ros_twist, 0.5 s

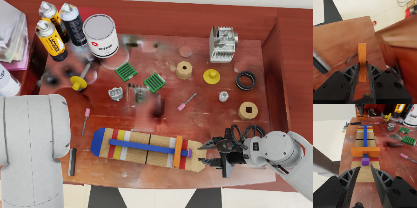R 306 -141 69, 7 73 -68, 100 -10 -1, 34. L 331 374 34, 10 20 -97, 39 89 22, 18. Camera 103 -12 972, 38 2 -93, 6 -100 0

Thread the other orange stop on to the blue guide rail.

right_twist: {linear: {x: 0.000, y: 0.000, z: 0.000}, angular: {x: 0.00, y: 0.00, z: 0.00}}
right_gripper: {position: 0.034}
left_twist: {linear: {x: -0.001, y: -0.001, z: 0.014}, angular: {x: 0.00, y: 0.00, z: 0.00}}
left_gripper: {position: 0.000}
